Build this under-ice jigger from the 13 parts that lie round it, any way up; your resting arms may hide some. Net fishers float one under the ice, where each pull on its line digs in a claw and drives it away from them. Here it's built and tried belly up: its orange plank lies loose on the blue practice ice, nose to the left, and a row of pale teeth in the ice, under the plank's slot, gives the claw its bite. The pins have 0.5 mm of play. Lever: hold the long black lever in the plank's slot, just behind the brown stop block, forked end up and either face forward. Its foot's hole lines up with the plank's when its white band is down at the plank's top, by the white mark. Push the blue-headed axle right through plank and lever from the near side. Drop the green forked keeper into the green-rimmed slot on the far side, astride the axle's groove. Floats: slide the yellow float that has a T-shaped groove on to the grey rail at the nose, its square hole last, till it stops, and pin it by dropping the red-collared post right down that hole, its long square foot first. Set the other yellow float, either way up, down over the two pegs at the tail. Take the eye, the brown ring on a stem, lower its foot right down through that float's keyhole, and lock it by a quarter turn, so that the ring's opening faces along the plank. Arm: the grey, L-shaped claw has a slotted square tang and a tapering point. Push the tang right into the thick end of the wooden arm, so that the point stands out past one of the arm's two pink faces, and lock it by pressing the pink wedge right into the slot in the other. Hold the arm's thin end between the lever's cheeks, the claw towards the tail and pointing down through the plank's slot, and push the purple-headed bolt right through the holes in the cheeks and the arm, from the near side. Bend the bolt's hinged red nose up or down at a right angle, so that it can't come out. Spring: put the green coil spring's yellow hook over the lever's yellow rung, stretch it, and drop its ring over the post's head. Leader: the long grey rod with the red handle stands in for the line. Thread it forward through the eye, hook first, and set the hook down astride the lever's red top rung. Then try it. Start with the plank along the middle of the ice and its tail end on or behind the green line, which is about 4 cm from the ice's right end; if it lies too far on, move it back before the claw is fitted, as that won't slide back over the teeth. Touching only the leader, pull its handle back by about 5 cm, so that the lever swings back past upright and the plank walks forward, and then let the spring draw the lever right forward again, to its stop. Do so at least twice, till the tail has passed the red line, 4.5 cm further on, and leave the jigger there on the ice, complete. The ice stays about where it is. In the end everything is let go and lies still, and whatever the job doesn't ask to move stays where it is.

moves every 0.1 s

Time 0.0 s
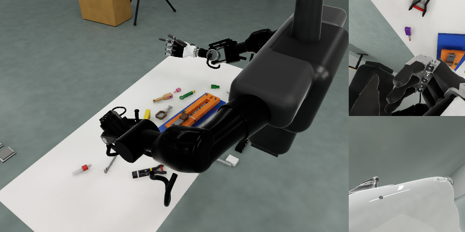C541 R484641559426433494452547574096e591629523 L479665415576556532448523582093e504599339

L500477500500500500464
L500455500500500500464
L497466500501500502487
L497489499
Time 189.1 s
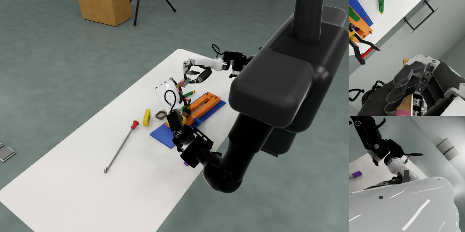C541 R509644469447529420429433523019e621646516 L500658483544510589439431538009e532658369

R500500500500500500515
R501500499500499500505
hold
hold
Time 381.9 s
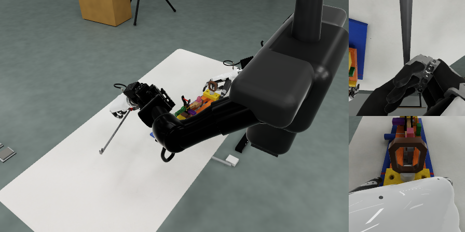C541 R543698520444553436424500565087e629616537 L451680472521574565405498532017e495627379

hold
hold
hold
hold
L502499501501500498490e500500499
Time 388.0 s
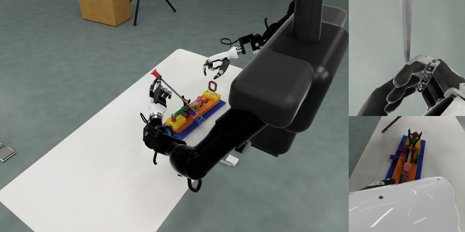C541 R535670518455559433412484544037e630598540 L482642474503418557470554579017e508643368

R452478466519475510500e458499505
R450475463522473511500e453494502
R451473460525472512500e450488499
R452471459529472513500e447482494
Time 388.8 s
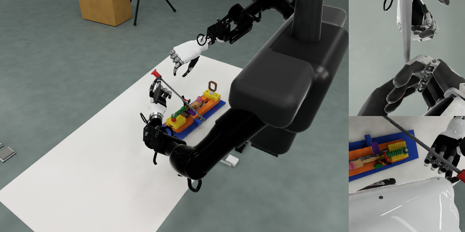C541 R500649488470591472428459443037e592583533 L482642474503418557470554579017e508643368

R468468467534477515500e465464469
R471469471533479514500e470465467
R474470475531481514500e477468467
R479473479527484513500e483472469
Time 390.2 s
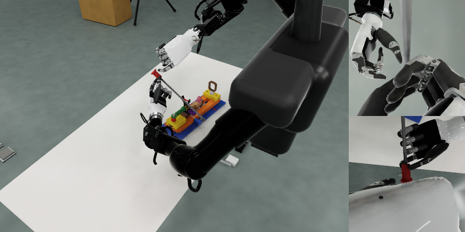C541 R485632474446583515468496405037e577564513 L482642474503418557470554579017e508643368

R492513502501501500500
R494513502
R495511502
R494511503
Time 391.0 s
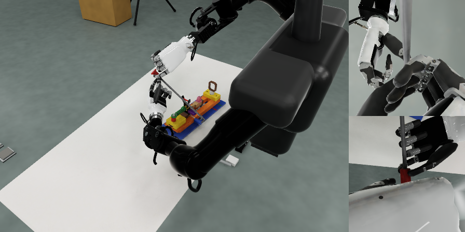C541 R480639475446583516467497406036e573569511 L482642474503418557470554579017e508643368

R497507502
R496507501
R497505501
R499503500
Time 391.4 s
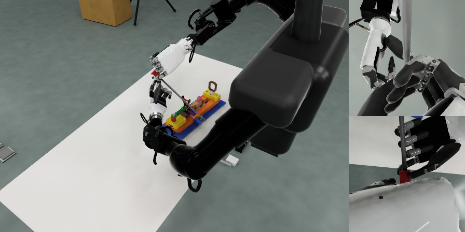C541 R479641476446583516467497406036e572571511 L482642474503418557470554579017e508643368

R500502501
R501502501
hold
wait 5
R500500500500501500465
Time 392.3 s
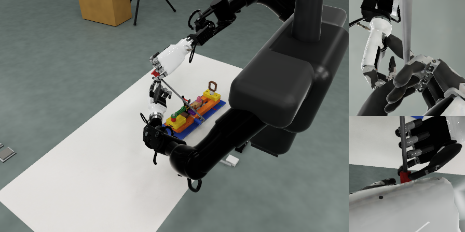C541 R479641476446583516467497406026e572571511 L482642474503418557470554579017e508643368

R500500500500501500465
R500500500500500500490
R499499500500500500490
R499499500500500500490
hold
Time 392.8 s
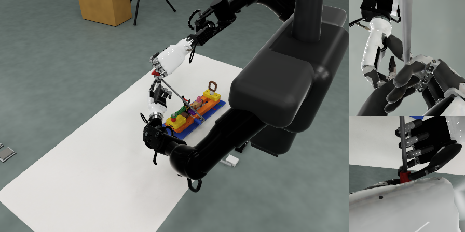C541 R479642476447583516467497406016e572571511 L482642474503418557470554579017e508643368

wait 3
L500500500499500500521
L500500500499500500521
L500500500500500501515
hold
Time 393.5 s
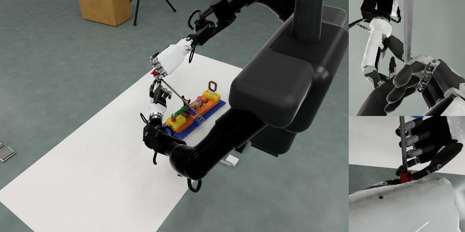C541 R479641476446583517466497406016e572571511 L482642474503418557470554579026e508643368

hold
hold
hold
L501503498
L502507497499501500500
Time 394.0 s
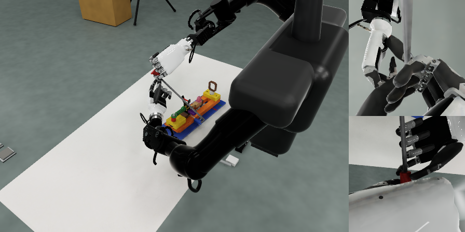C541 R479641476446583517466497406016e572571511 L482642474504418557470554579026e508643368

L502509496498501500500
L502509496
L501508495498500501500
L501508496
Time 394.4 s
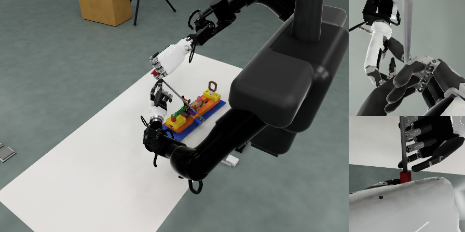C541 R479641476446583517466497406016e572571511 L483645473505419559470555578026e508643367

L500506496
L501506497498500500500
L501506497
L501505497
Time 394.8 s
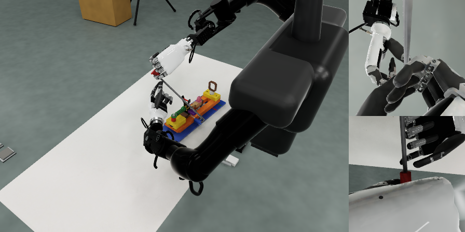C541 R479641476446583517467497406016e572571511 L483647472505420560470556577026e509643366

L501505497499501501500
L500506497
L500506497
L501504498499500500500
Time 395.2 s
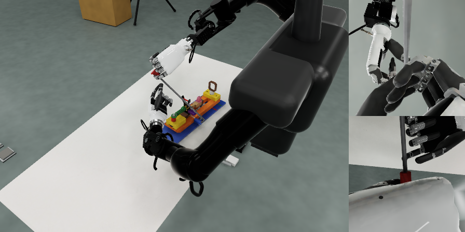C541 R479641476446583517467497406016e572571511 L483648471506421561470557577026e509643366

L501504498
L501505497498500500500
L501506497
L501506497
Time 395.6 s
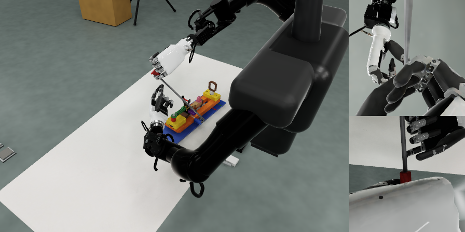C541 R479641476446583517467497406016e572571511 L484650470506421562470558576026e509643365

L500505497
L500504498
L501503499
L501502499
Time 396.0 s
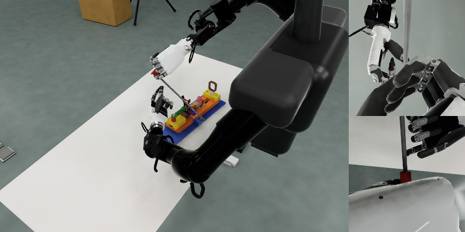C541 R479641476446583517467497406016e572571511 L484651470506422562470558576026e509643365

hold
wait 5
L494503494497500502500e498496496
L480509478492498505500e495489485
L461515455486494510500e493480471
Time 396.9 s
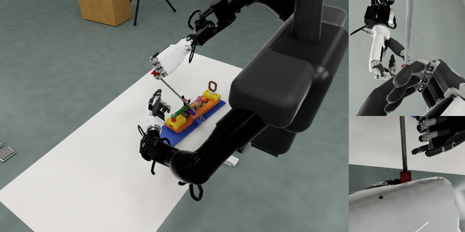C541 R479641476446583517467497406016e572571511 L479653464508427568466562571026e508640361

L447518435481492513500e493470461
L442515421477491514500e495463457
L444507416476491515500e498458458
L452501419477492514500e500458464
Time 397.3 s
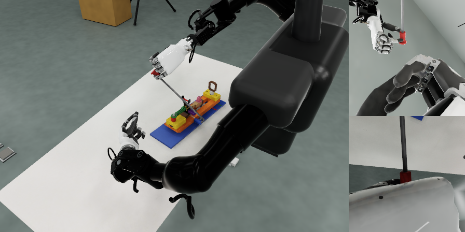C541 R479641476446583517467497406016e572571511 L459658435512452587447571546026e507627346

L462495433481493511500e502464473
L476493457488496507500e502476484
L490496481495498503500e501490493
L497498495
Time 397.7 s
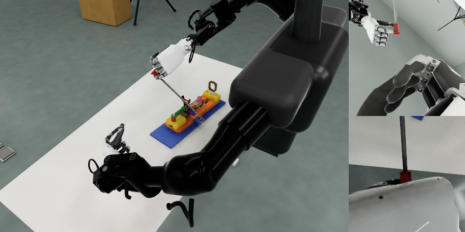C541 R479641476446583517467497406016e572571511 L451657420511466594439572533026e507618340

hold
hold
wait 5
R493494515498506502490e503501505
R477477558492522505490e510505517
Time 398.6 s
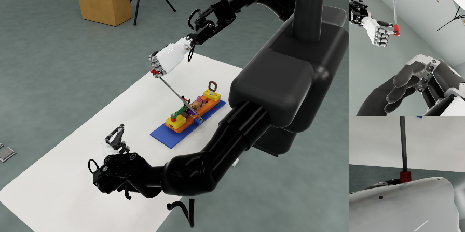C541 R477639481446582518460493409016e573572513 L451657420510466594439572533026e508618339

R468459621485542509490e521511531
R483453679479558510490e532516541
R499474620486537506490e522511526
R527483633485540506490e527512526
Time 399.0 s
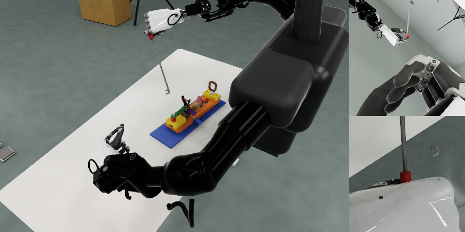C541 R472625534453583530417470454016e582577525 L451657420510466594439572533026e508618339

R560486672476554507490e537516530
R552490633485540505490e529510522
R564500603486533504490e527509516
R577505600483535505490e529510516
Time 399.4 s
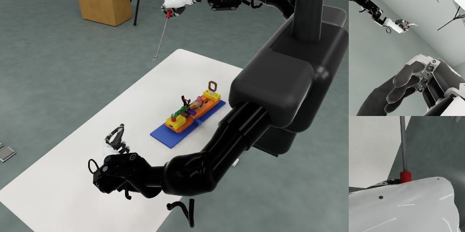C541 R495622585465588532410459516016e593581533 L451657420510466594439572533026e508618339

R576503591488531504490e527508513
R532503533495512502490e511503505
R506501506
R501501501
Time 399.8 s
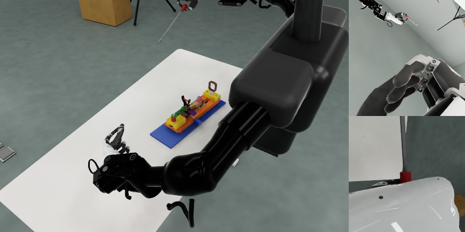C541 R508622601469590531416458536016e599583536 L451657420510466594439572533026e508618339

R501501501
R501501501
R501501501
R501501501
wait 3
R510515502497501496490e501502501
R536553503489503486490e507507504
R574595501479507474490e514514507
R611618490470511467490e520519509
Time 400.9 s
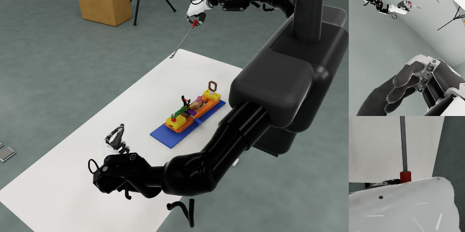C541 R529649600495599511412490547016e602586537 L451657420510466594439572533026e508618339

R574572491480508480490e515512506
R584565480478510480490e516512505
R613576457467514474490e521514505
R587553470477511481490e516511504
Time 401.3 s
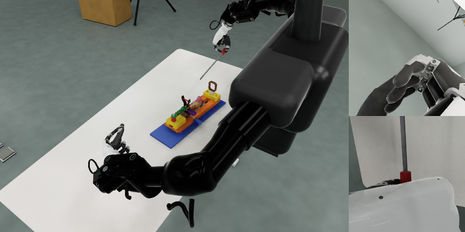C541 R567679588526592472425538555016e609592540 L451657420510466594439572533026e508618339

R570532468480511486490e514509503
R573528457476513485490e515509502
R563521467483511487490e513507502
R524507488494505495490e506502501
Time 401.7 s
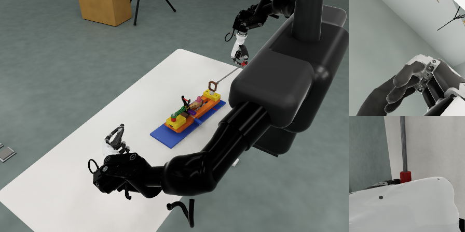C541 R591688576535577446442563552016e614594541 L451657420510466594439572533026e508618339

R505501497
hold
hold
hold
R496500496
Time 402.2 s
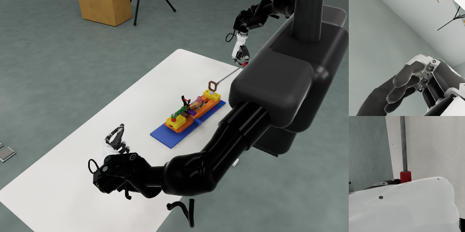C541 R591688575535576446443563552016e614595541 L451657420510466594439572533026e508618339

R494501492499501500490
R491500491
R491500491499501500490
R490501490498500501490
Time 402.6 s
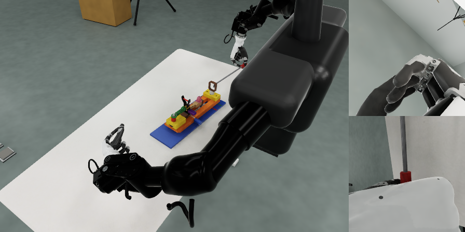C541 R589688572534575444444564552016e614594540 L451657420510466594439572533026e508618339

R490501489
R490501489
R489501489
R489501489499500501490
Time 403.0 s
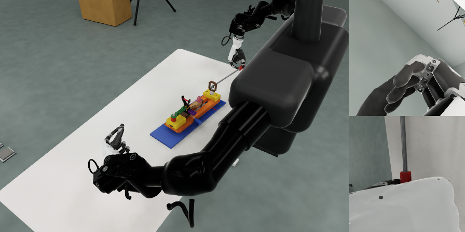C541 R585689567534575443443564551016e613594540 L451657420510466594439572533027e508618339

R489501488498500501490
R487501486497500500490
R484501484497500501490e489497499
R480502480496499502490e488497498
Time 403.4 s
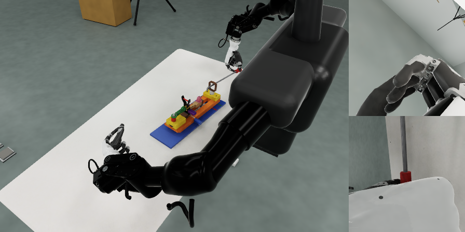C541 R579690561532573440442566548016e611594540 L451657420510466594439572533027e508618339

R480502479496499502490
R478502476496499502490
R478501476496499502490
R478501476495499502490
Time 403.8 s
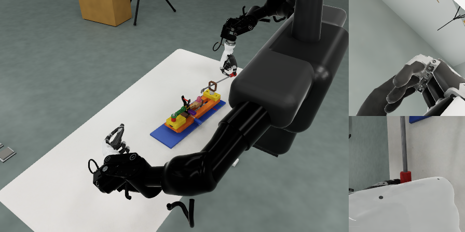C541 R571690552531570436440567544016e607594539 L451657420510466594439572533027e508618339

R478502476495499503490
R478502476495500503490
R479502475495500503490e487500497
R479503475495499504490e487500496
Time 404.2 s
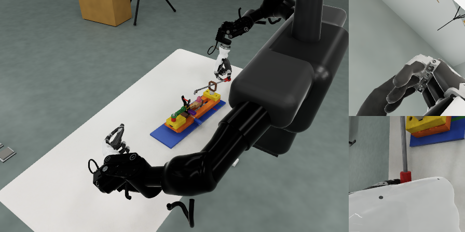C541 R562691542528566430437567539016e603596539 L451657420510466594439572533027e508618339

R480502479496499504490
R488501487497499502490
R489500488498499501490
R489500488498500501490
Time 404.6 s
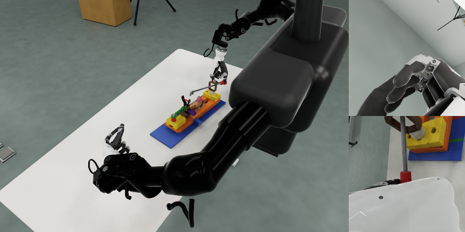C541 R556691536526564428435567536016e600596538 L451657420510466594439572533027e508618339

R489500487498500502490
R492500490
R493498492
R493497494e491494497
